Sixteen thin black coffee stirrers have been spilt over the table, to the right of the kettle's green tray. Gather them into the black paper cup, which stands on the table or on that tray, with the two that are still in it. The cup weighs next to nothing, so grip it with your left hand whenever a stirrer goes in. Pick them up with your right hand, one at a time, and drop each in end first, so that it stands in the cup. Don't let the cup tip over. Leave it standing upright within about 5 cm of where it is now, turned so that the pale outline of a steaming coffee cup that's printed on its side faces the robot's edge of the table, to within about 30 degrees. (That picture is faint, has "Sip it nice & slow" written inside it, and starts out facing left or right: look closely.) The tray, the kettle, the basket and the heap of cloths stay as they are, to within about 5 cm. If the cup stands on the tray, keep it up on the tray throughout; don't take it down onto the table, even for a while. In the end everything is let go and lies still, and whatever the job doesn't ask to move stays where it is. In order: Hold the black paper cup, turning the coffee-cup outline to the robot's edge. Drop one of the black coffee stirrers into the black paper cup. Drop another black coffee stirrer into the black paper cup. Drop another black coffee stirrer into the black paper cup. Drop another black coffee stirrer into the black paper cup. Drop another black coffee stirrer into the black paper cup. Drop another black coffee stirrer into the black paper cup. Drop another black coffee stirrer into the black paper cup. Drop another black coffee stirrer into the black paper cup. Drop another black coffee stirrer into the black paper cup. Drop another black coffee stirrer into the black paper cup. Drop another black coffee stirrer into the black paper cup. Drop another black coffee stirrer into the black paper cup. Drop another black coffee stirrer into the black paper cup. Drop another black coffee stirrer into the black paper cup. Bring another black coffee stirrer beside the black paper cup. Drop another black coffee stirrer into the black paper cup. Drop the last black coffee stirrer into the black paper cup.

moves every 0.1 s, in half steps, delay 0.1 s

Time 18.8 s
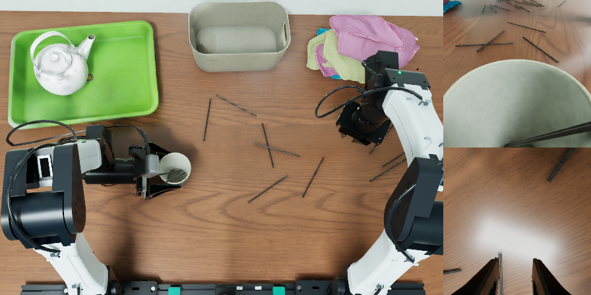C571 R583708330501600501587500450022 L482710307597521509509500400067

hold
R481466472
R460432442
R447438432
R439466445504504500500
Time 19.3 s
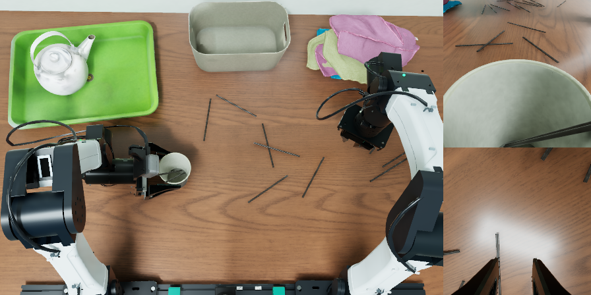C571 R581701325501600502587500451022 L482710307597521509509500400067

R450504455496506502500
R465532466492506501500
R476540479494506501500
R479538488
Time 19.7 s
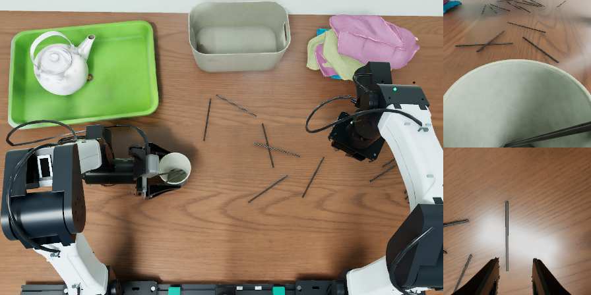C571 R574699318501600503587501450022 L482710307597521509509500400067

R483532490
R483528492
R485528492
R485528492
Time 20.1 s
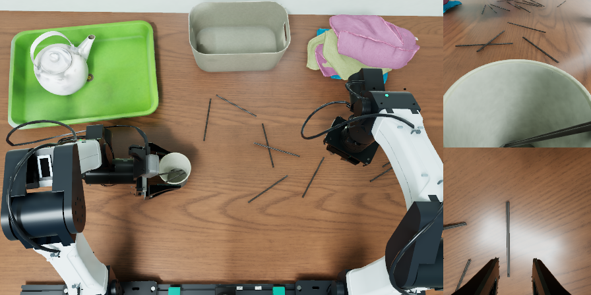C571 R573703318501600503586501449022 L482710307597521509509500400067

R487530491
R487530491
R487524491
R487520491
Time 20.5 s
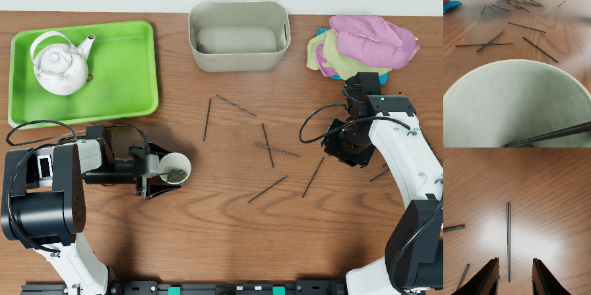C571 R573705317501600503586501449022 L482710307597521509509500400067

R489518493
R489516493
R489516493
R489516493
R492514495
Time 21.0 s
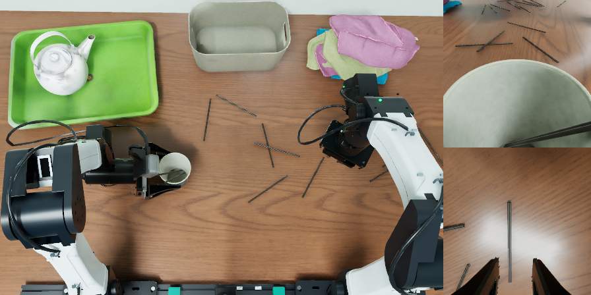C571 R572706317501600503586501449022 L482710307597521509509500400067

R496510498
R498508498
R498508498
R498506498
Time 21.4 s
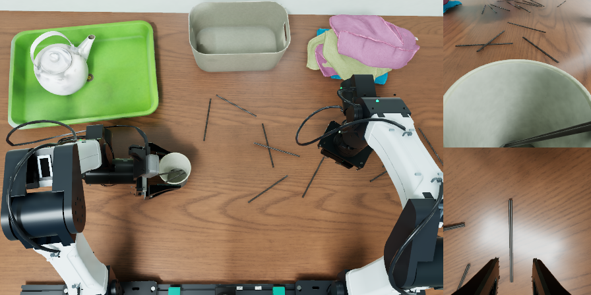C571 R571707317501600502586501449022 L482710307597521509509500400067

R500504498
hold
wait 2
R493530505
R487554509500498500500
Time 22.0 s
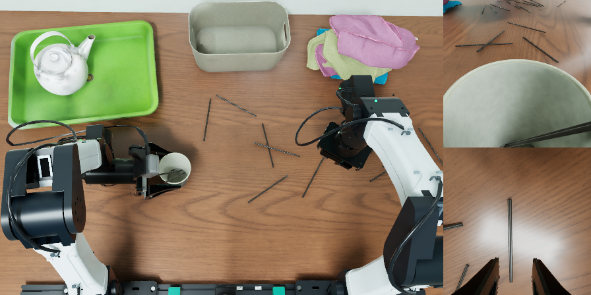C571 R571708317501600502586501449022 L482710307597521509509500400067

R486554501
R491548493
R496538500
R498536498
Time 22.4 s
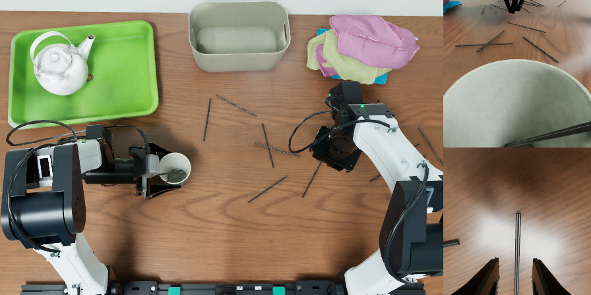C571 R569717318501600502586501450022 L482710307597521509509500400067

R498532496
R498526496
R498520498
R500518498
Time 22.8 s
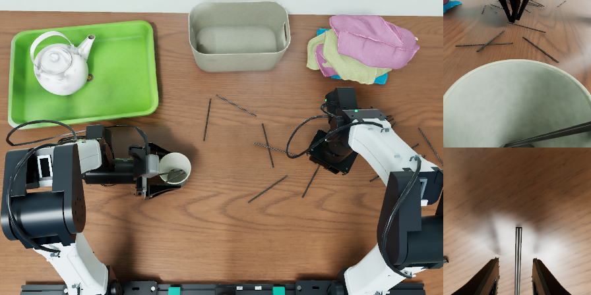C571 R569723318501600502586500449022 L482710307597521509509500400067

R500516498498500500500
R500514498
R500512496496498500500
R501514494
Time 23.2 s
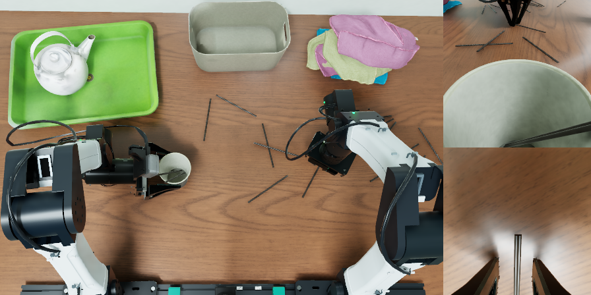C571 R569725317501600501586500449022 L482710307597521509509500400067

R501514494496500500500
R501516492
R501516492
R501516492
R501516492494498499478
R501516492494500499478
R501516490494500499493
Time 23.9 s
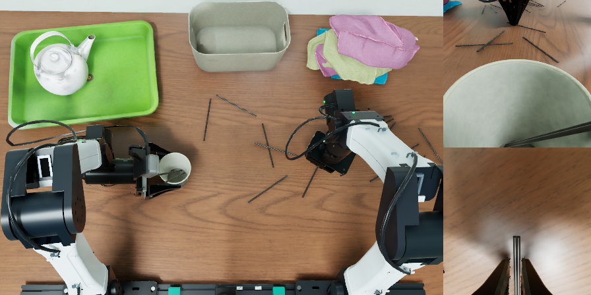C571 R569725318500600502586501450005 L482710307597521509509500400067

R503516488492500497500
R503516488492500497500
R503516488492500499500
R503516488492500499498
R503516488492500497498
R503516488492500497498
R503516488492500499498
R503516488492500499498
R503516488492500497498
R503516488492500497498
R503516488492500499498
R503516488492500499498
R503516488492500497498
R503516488492500497498
R503516488492500497498
R503516488492500499498
R503490492496500498498
R502466496498500498498
R502426500512490499498
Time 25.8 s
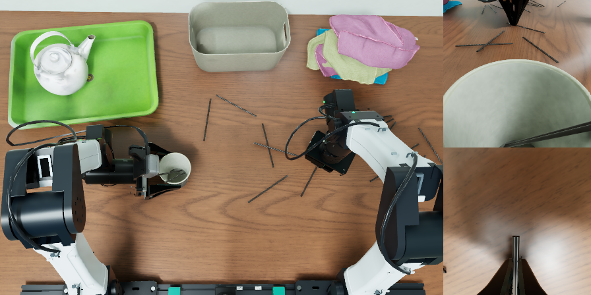C571 R568725317500600501586501450003 L482710307597521509509500400067

R503388512528480501498
R475366524546470503498
R448370519550466501498
R421390504544462501498
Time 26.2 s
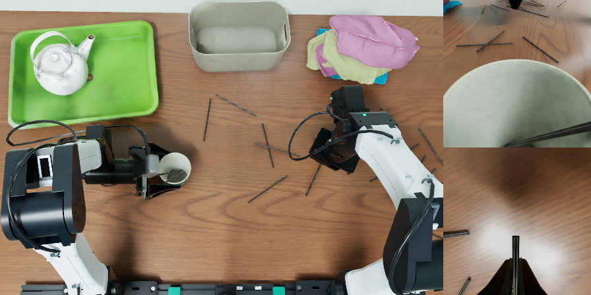C571 R566711318499599513590507457003 L482710307597521509509500400067

R410402495542464500498
R406406498544466503498
R402408498546468503498
R414420497540476500498
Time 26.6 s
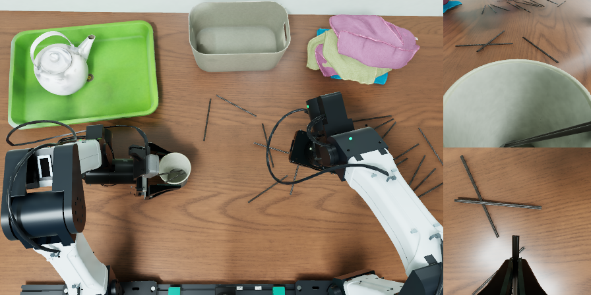C571 R549698317491594533597516481003 L482710307597521509509500400067

R426432496536482500498
R438438500532486499498
R438440500532488499498
R438440500534488502498
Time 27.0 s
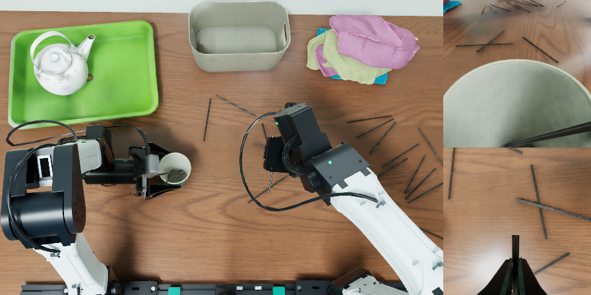C571 R533690315483587545598519499003 L482710307597521509509500400067

R436436501536488502498
R438438502536488502498
R436442501536488502498
R438442502534488502498
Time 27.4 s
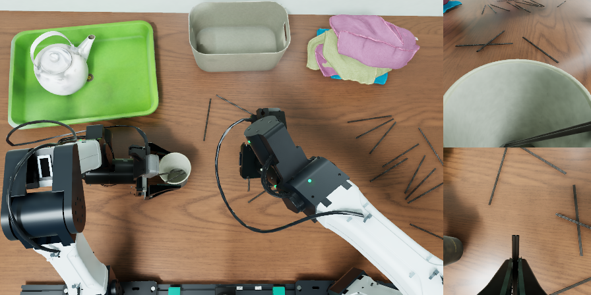C571 R519684314475579556597520514003 L482710307597521509509500400067

R438448502534488502498
R435452503534486500498
R433458503534484498498
R433464503535482496498
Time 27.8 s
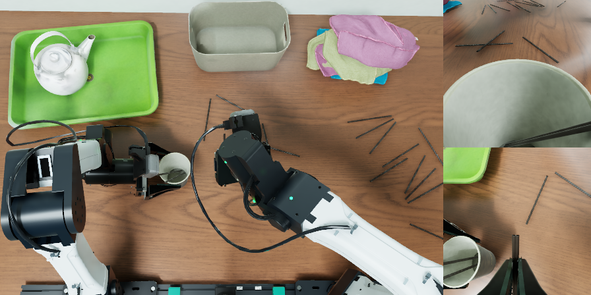C571 R505678313466568565594521528003 L482710307597521509509500400067

R431464503539480496498
R432470501541478494498
R434480499541476492498
R436486497543476490498
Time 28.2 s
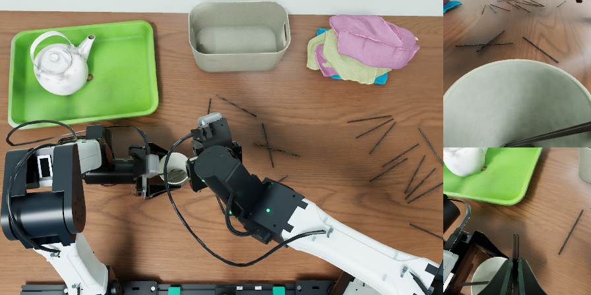C571 R490674313454553572588518544003 L482710307597521509509500400067

R444490498543474490498
R450494497545472489498
R462506498533480487498
R464518496522486486498
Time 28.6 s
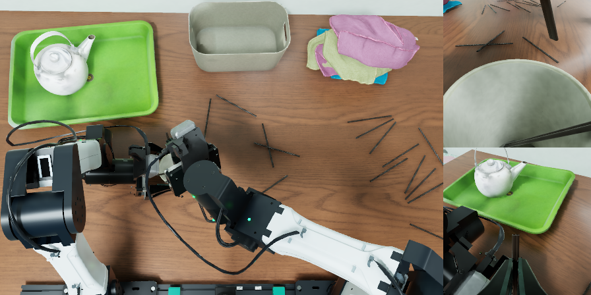C571 R479673312443535574581508558003 L482710307597521509509500400067

R483540494511492489498
R498554496507496493498
R513568495505500494498
R515574495
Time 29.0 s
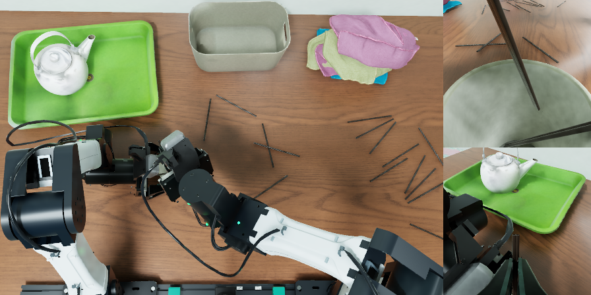C571 R476682311441533573578502562003 L482710307597521509509500400067

R517558496
R517540496
R510516497502500498516
R502496500504498500516
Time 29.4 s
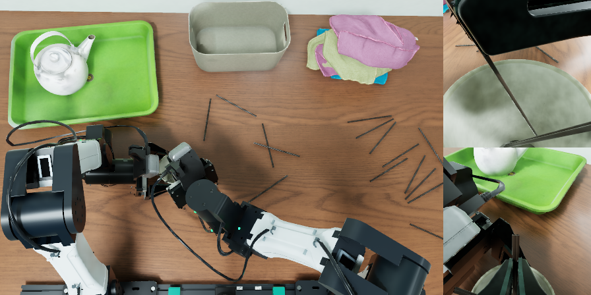C571 R479693310442534574579500562004 L482710307597521509509500400067

R500488502504498500512
R498486504
R500488504
R500486504
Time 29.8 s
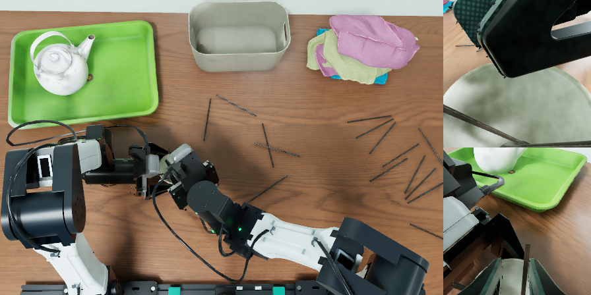C571 R479694310442534574578500562017 L482710307597521509509500400067

R518488502495494487500
R536488500484488476500
R546468503483482474500
R543440516486480480500
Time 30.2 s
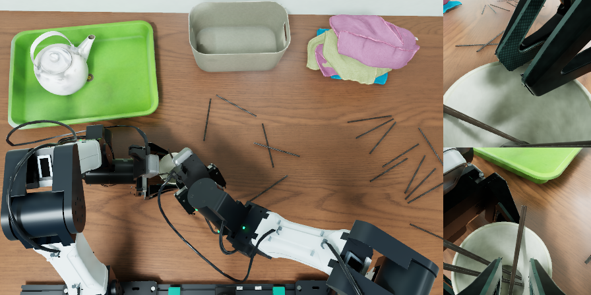C571 R485700307445551567575494566017 L482710307597521509509500400067

R540436524486478482500
R540442524486474480500
R541446528486472480500
R543446533486472480500
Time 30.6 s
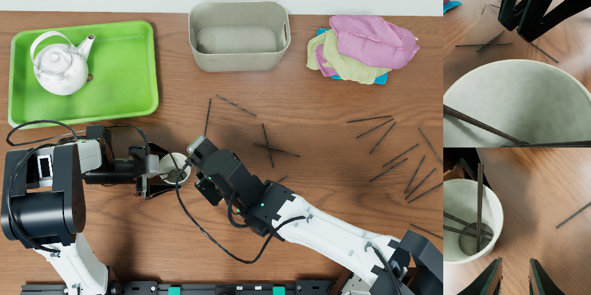C571 R496699309453571553568491573017 L482710307597521509509500400067

R544448537486470478500
R544452541486470478500
R544464543486470476500
R548480543485470472500
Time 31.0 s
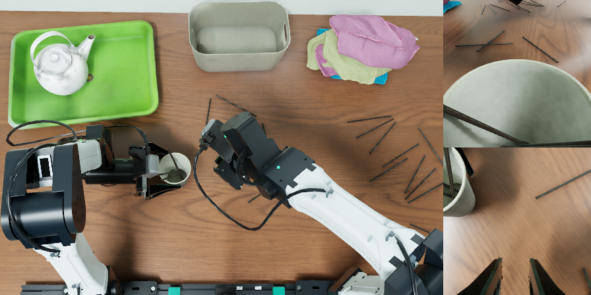C571 R507696313462585536558492581017 L482710307597521509509500400067

R548484545483470472500
R547484549485470470500
R545486549485470470500
R545490549485470470500
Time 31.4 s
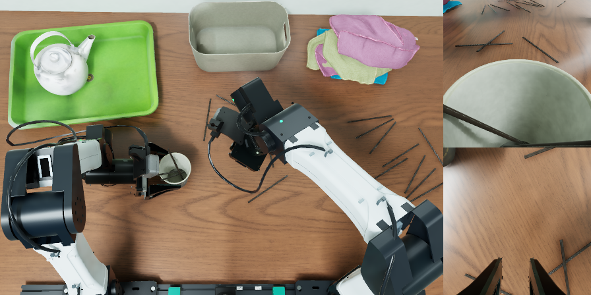C571 R517696318477596516546496589017 L482710307597521509509500400067

R543494549487472469500
R545496549487474467500
R542504545493480473500
R542510545500486482500
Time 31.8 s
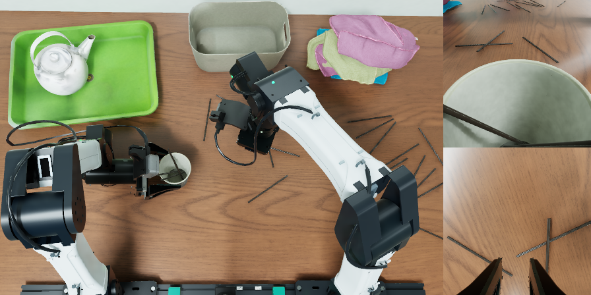C571 R523698322492600501533502594017 L482710307597521509509500400067

R537518534503492490500
R530520525503494494500
R520522516
R519526510
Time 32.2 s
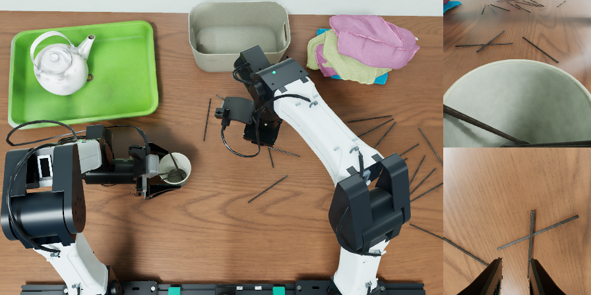C571 R527701327497600500528500596017 L482710307597521509509500400067

R520528504
R520526504
R518524504
R516524504
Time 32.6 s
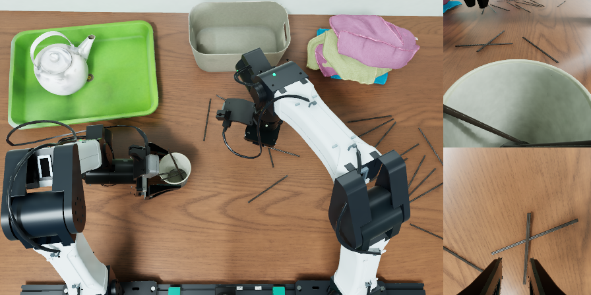C571 R528704327497600501527500596017 L482710307597521509509500400067

R518524504
R518520502
R516514502
R514508503
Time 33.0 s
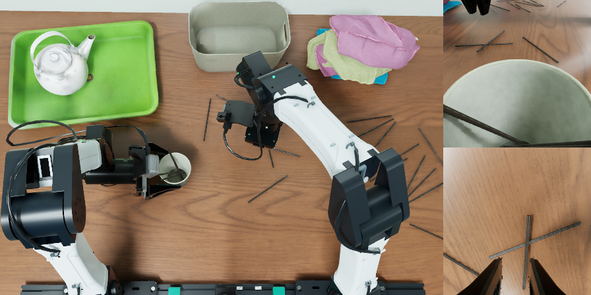C571 R528706327497600500527500596017 L482710307597521509509500400067

R514506503
R514506503
R514506503
R512506503
R506506501
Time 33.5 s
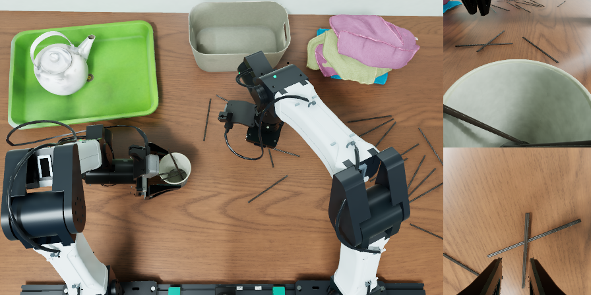C571 R529707328498600500527500596017 L482710307597521509509500400067

R504502500
hold
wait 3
R526512499
R553526497
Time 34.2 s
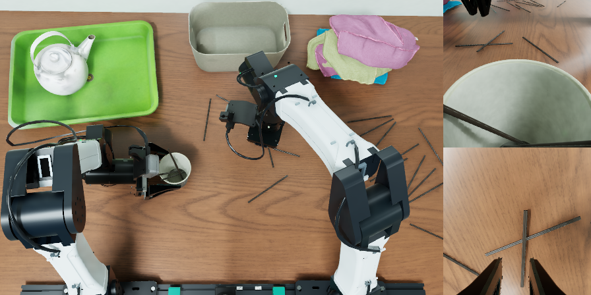C571 R530708328499600500528500596017 L482710307597521509509500400067

R551520495
R544518499
R534518504508496503500
R524508500506498503500
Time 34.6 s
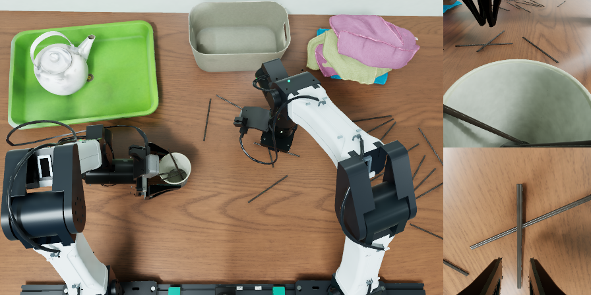C571 R539716327500600497529503596017 L482710307597521509509500400067

R516508500506498503500
R503510506510498503500
R502508502508498503500
R502508502
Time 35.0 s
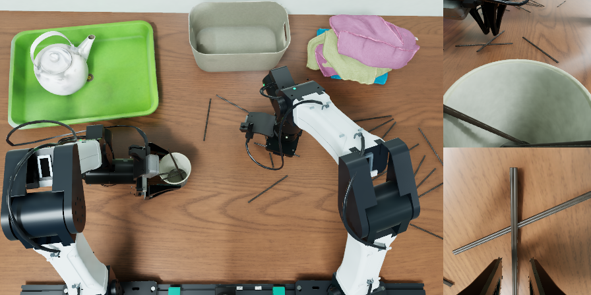C571 R542722326500600498529502596017 L482710307597521509509500400067

R501506506
R500506504
R500508502
R498512500500500500500
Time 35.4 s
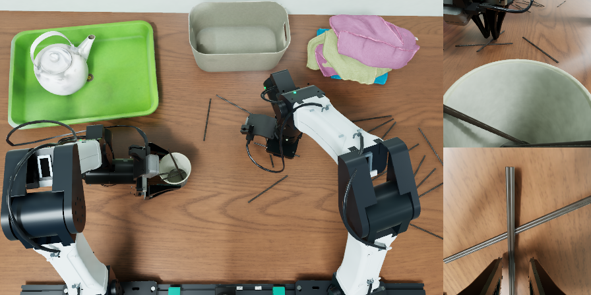C571 R542724327499600500528500596017 L482710307597521509509500400067

R498512500
R500514496498500500500
R500514496496500500500
R501514494
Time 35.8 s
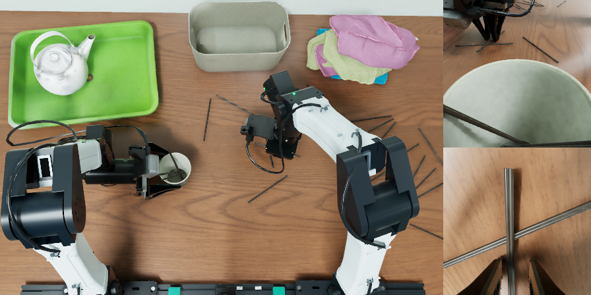C571 R542725327499600500528501596017 L482710307597521509509500400067

R501516494
R501516494
R501516494
R501516494496500500482
R501516494496500500482
R502516496496500498495
R502516498
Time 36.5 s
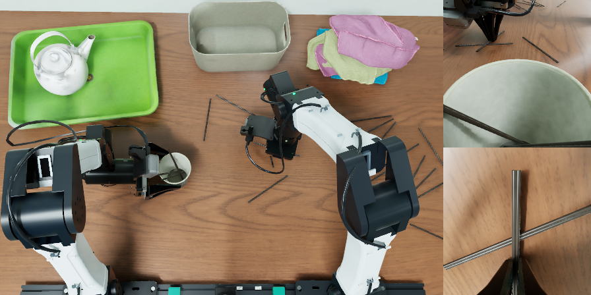C571 R542725326498600499528502596003 L482710307597521509509500400067

R502516498
R502516498
R502516498
R502516498
R502516498
R502516498
R502516498
R502516498
R502516498
R502516498
R502516498
R502516498
R502516498
R502516498
R502516498
R502490502500500498498
R500464504502500500498
R499424506511506511498
R494386515522512524498
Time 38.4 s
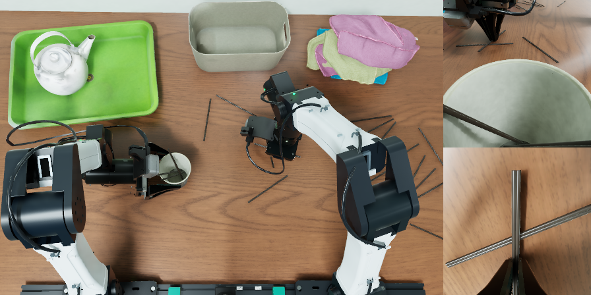C571 R543725325499600497528503596003 L482710307597521509509500400067

R466360517534518536498
R436358499536520544498
R410380479531522547498
R390396470527524549498
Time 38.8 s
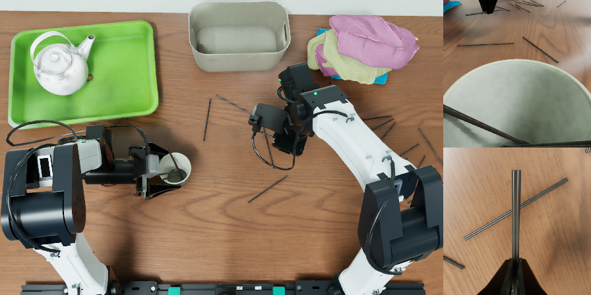C571 R541708327486598513536493593003 L482710307597521509509500400067

R389410464521522548498
R397418465520522544498
R411426469516520540498
R413432467514520538498
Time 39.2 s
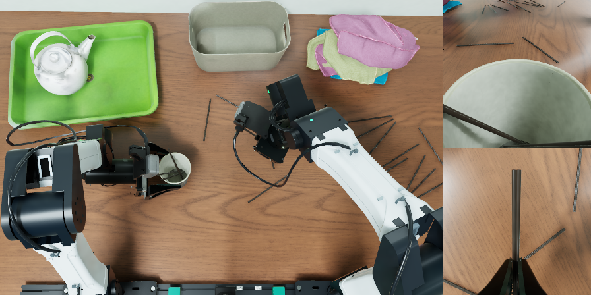C571 R526698324469591529545488588003 L482710307597521509509500400067

R413432467514520540498
R415436467514520538498
R419438467514520536498
R421440468516522536498
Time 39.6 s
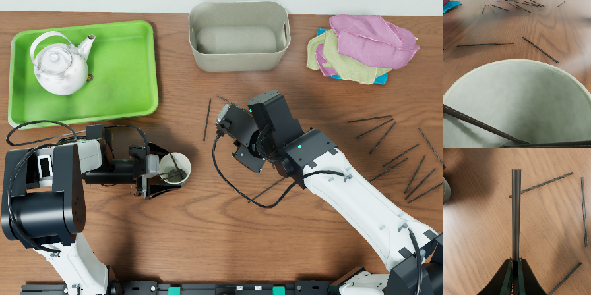C571 R512692320457581539553488584003 L482710307597521509509500400067

R421444468516524536498
R421444468516524538498
R423448470518526540498
R425452470520528540498
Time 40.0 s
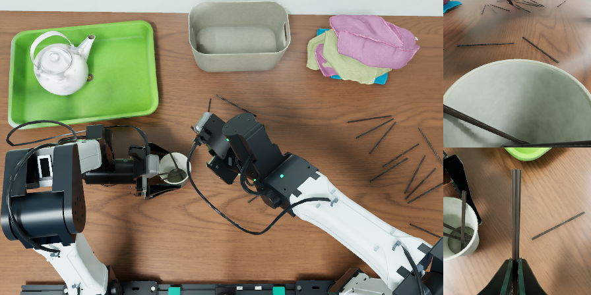C571 R497687316446568550560489579003 L482710307597521509509500400067

R431458471520530542498
R434462473520532544498
R440488478518532542498
R444516480516532540498
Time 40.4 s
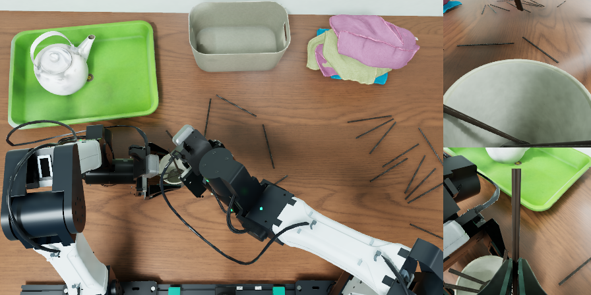C571 R483681311438545564569493572003 L482710307597521509509500400067

R473546487508526523498
R500558496499518510498
R514542505497512506498
R509524507499508508498
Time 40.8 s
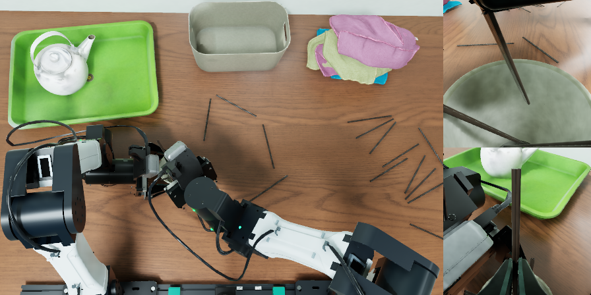C571 R478690310440535572576497565003 L482710307597521509509500400067

R506506505499504506520
R502496500499504506520
R500486502499504508514
R500486502499504508500
